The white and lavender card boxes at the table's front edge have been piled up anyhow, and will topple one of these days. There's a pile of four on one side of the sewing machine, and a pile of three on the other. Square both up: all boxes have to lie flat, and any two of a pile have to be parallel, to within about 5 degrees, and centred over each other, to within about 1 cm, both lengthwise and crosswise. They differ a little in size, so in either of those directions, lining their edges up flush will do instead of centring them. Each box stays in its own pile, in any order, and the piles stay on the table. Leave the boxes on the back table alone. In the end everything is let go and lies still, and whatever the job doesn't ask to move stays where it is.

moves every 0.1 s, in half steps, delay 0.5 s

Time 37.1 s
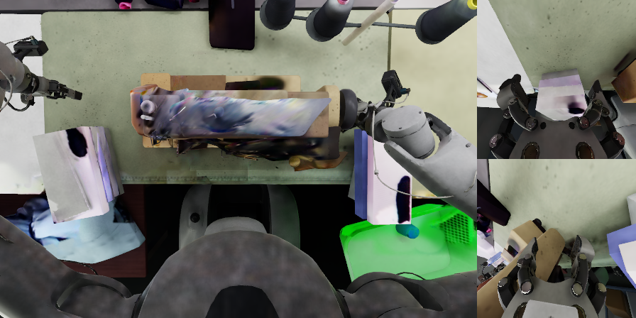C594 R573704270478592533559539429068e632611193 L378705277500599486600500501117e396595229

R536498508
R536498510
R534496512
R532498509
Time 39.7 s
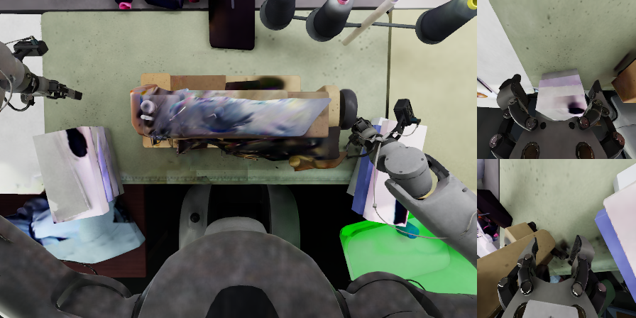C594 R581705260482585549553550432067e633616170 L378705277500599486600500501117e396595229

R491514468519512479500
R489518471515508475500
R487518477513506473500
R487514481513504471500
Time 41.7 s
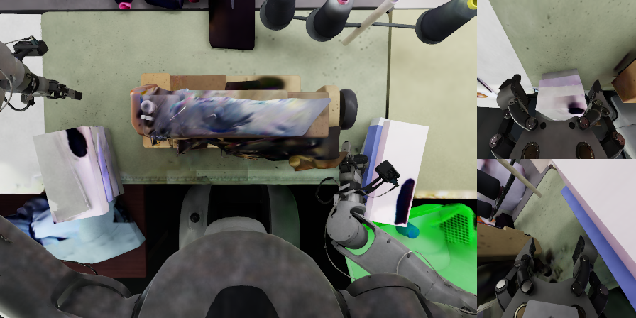C594 R585708242523549584563558449077e625634151 L378705277500599486600500501117e396595229

hold
hold
hold
R486500501
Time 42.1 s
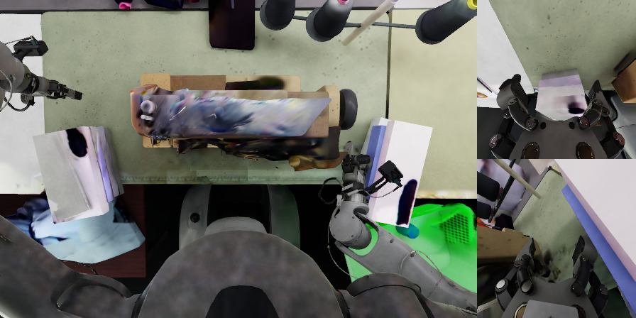C594 R587708242523549584564558449077e626633152 L378705277500599486600500501117e396595229

R472500505
R459498478500498496500
R456494452500498490500
R468500456498498494500
R474504453498496494500
R475502443499494488500
R467510426497496486500e478506461
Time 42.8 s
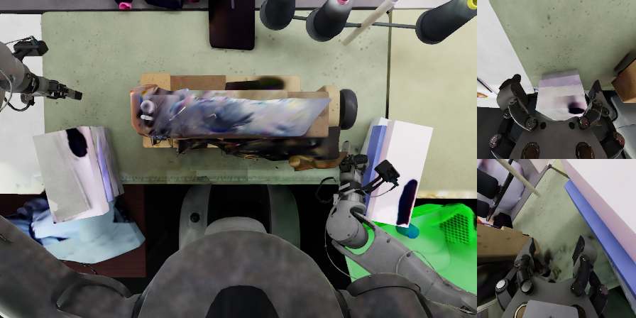C594 R584709242524549584565557449077e625635150 L378705277500599486600500501117e396595229

R478506453498498492500e481506469
R482508449496498492500
R483504439499494486500
R477512423497494486500
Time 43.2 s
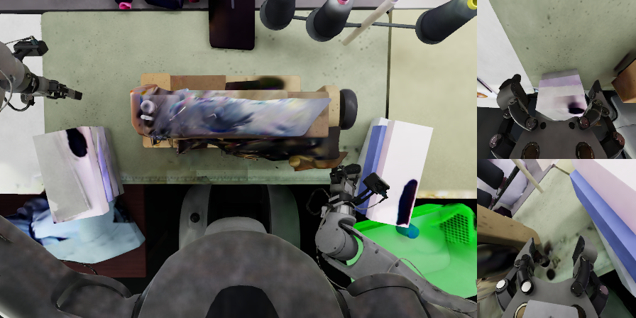C594 R579708233525546585570552451077e622637147 L378705277500599486600500501117e396595229

R484510447498496492500
R488508447498496492500e480490463
R491504438499494486500e476486455
R492512420497496484500
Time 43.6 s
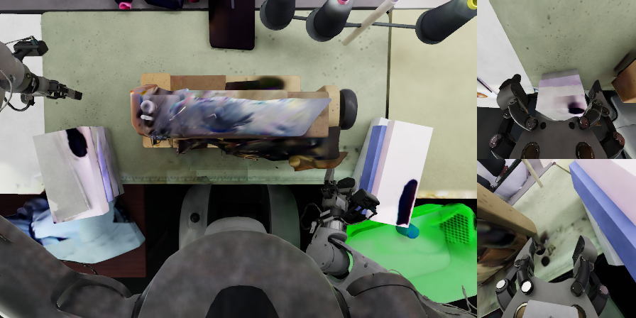C594 R575709223527544585576545453077e619638141 L378705277500599486600500501117e396595229

R492508446498498490500
R504510448496496490500
R517506441499492486500e489468471
R519510425497490484500e486460463
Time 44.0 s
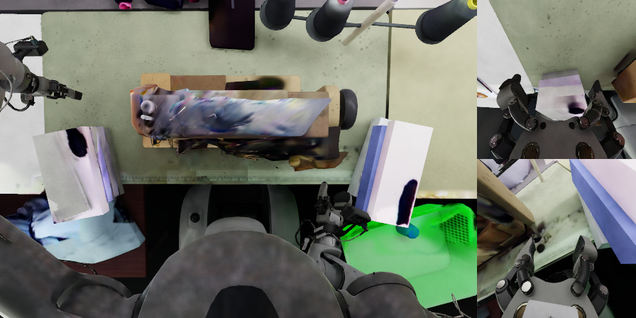C594 R572710211527542587581538456077e617637136 L378705277500599486600500501117e396595229

R516508449496496490500
R532506463496494490500
R549502468501490486500
R562508459499488482500e510462496
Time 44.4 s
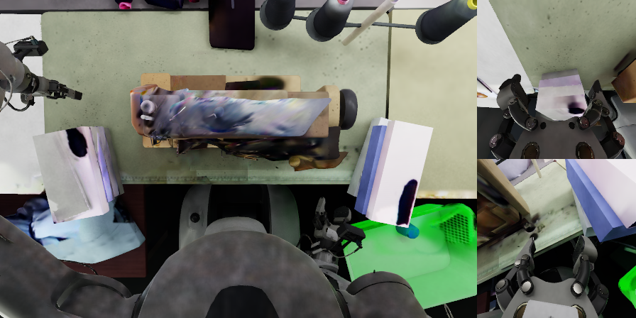C594 R573711200528540587586530459077e614634131 L378705277500599486600500501117e396595229

R539506472499492488500e497470486
R545504480496494490500
R559504487499490488500
R571506485499488484500
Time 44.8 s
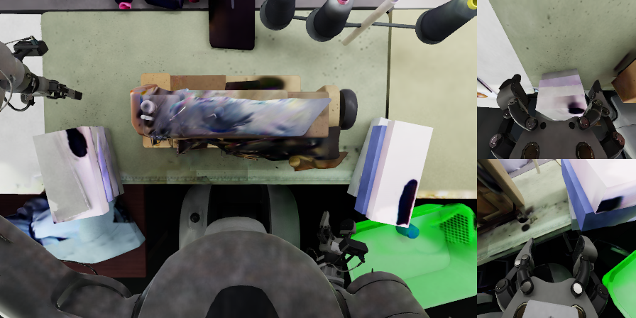C594 R578713190527538588590522463077e613628127 L378705277500599486600500501117e396595229

R546504490498492490500e506482502
R546502496498492492500e504482500
R562502497501490488500
R556504499501490488500
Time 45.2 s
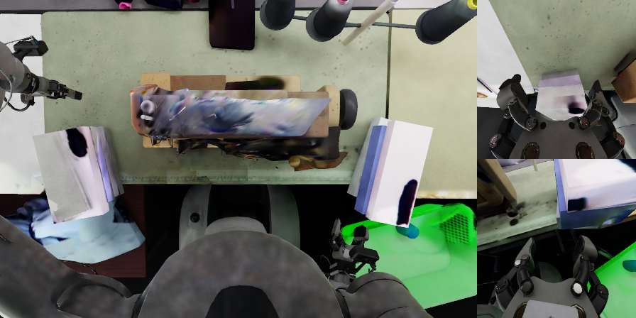C594 R589714185525537589594513468077e615623127 L378705277500599486600500501117e396595229

R530502511500496494500
R509500524
R503498532
R502498534e500496500
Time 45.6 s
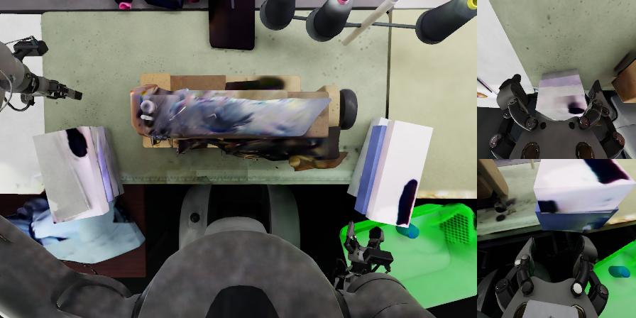C594 R600715183522535591596506474077e618619130 L378705277500599486600500501117e396595229

R500498534500502500500e496498494
R497496530500506500500
R493496528500508502500
R495498528502508502500
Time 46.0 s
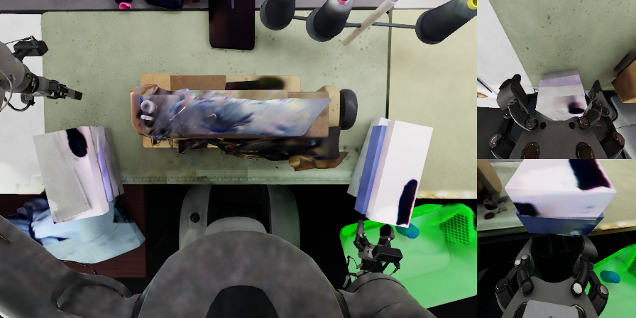C594 R606715186521535591597501477077e620618132 L378705277500599486600500501117e396595229

R497496524502506500500
R497496516
R497498514502502500500
R497498514502504502500
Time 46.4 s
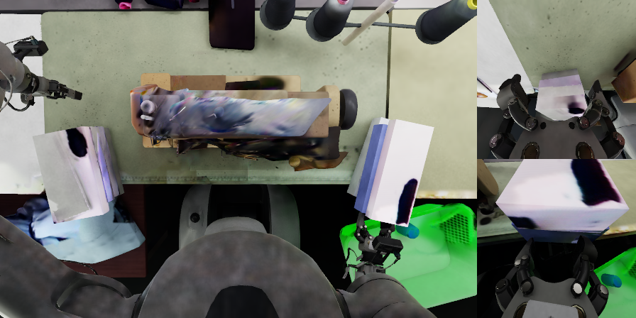C594 R606716191523536590597501475077e620618132 L378705277500599486600500501117e396595229

R495498516
R495496516502504500500
R497496518
R497498512
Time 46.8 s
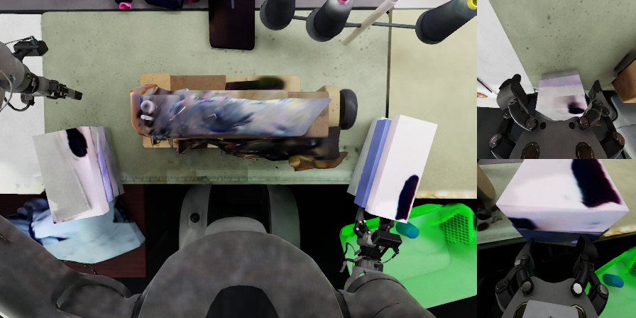C594 R606715195526536590596501472077e619619132 L378705277500599486600500501117e396595229

R498498508
R498498504
hold
hold
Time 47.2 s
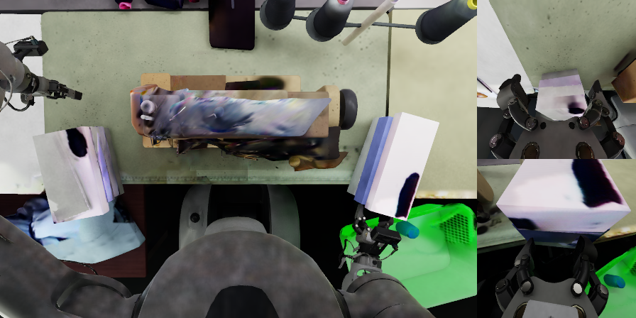C594 R606715197528535589595501469077e619620131 L378705277500599486600500501117e396595229

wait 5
R497500488
R493500474
R490502463
R490504459
R486500449498502500522
R487496443498502500522
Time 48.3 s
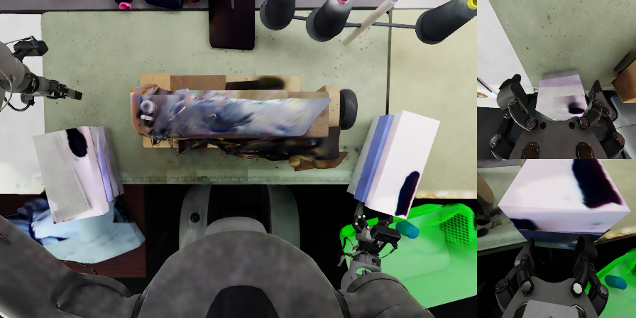C594 R605715198529534589595502469077e618621131 L378705277500599486600500501117e396595229

R486496447496502502514
R490494457498500502523
R492492466498500500522
R493492470498500500514e485484481
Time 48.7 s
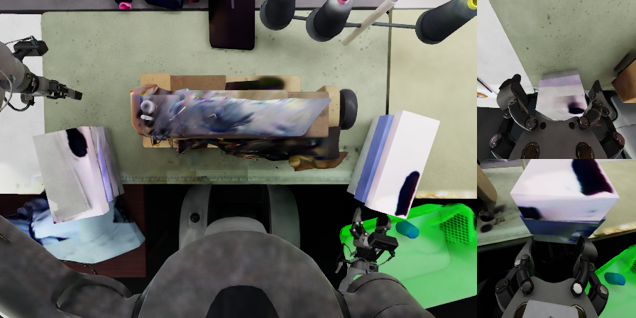C594 R603714192529534590595502469081e617620129 L378705277500599486600500501117e396595229

R493492476e485484481
R499494478
R499496482
R499496484
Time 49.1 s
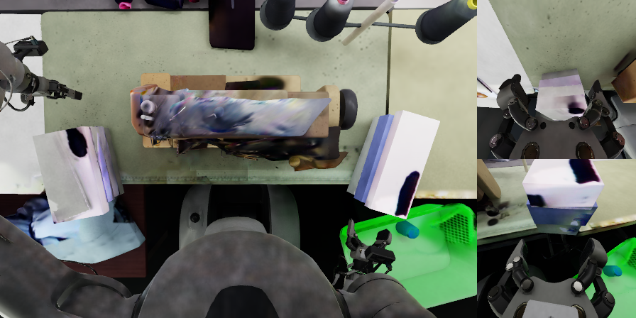C594 R601713184529534589595502468112e615618126 L378705277500599486600500501117e396595229

R497496484
R495496484
R497498486
R498500490e488492489
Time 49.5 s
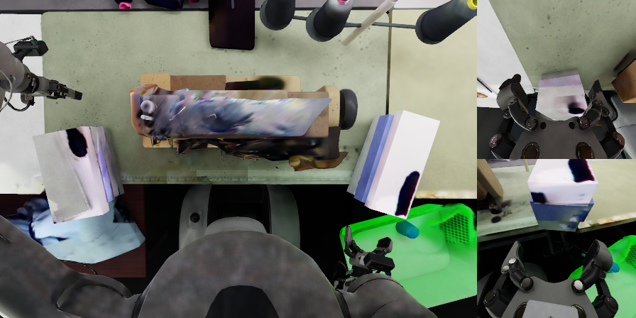C594 R600711180529534589595502468120e613616123 L378705277500599486600500501117e396595229

R498502492e490494490
R502500494
R502500496
hold
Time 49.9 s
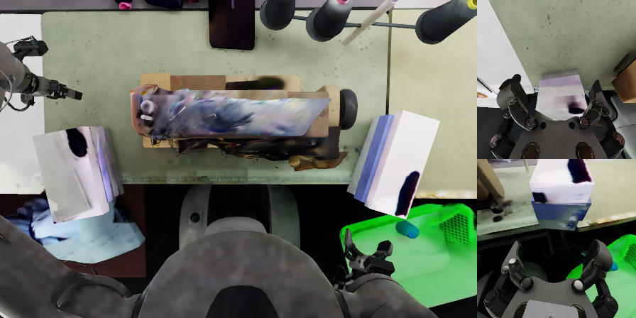C594 R599710178529534589595502468120e612615123 L378705277500599486600500501117e396595229

hold
hold
hold
hold
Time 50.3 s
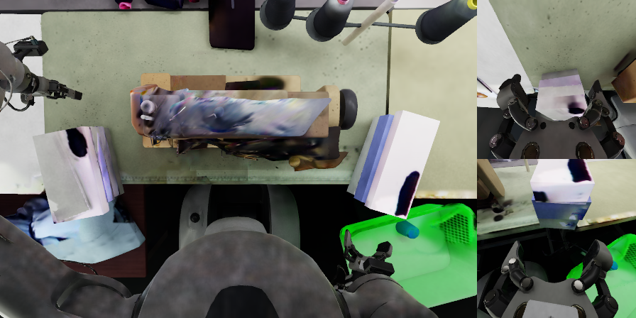C594 R599710178529534589595502468120e611614122 L378705277500599486600500501117e396595229

hold
hold
hold
hold
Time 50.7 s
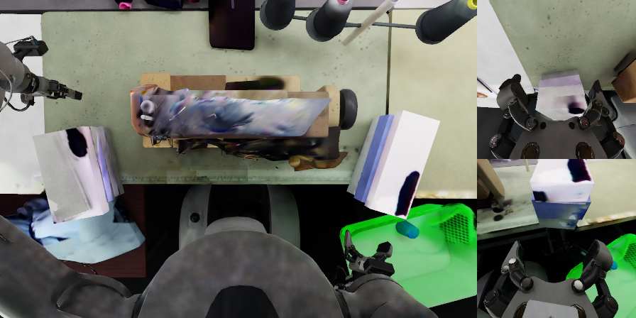C594 R599710178529535589595502468120e611614122 L378705277500599486600500501117e396595229

hold
hold
hold
hold
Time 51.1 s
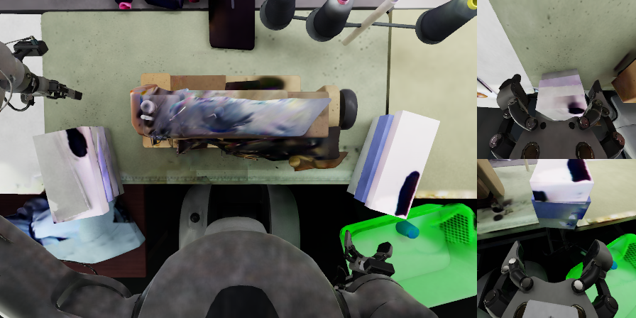C594 R599710177529535589595502468120e611614122 L378705277500599486600500501117e396595229

hold
hold
hold
hold
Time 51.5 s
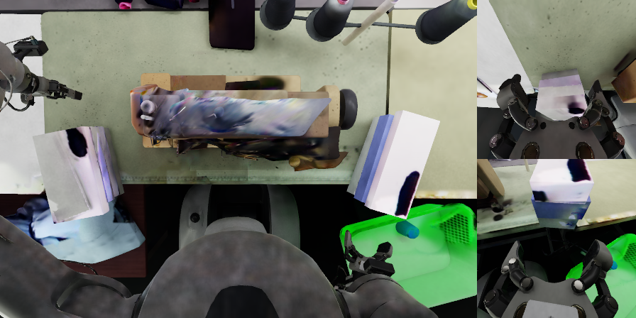C594 R599710177529535589595502468120e611614122 L378705277500599486600500501117e396595229

done
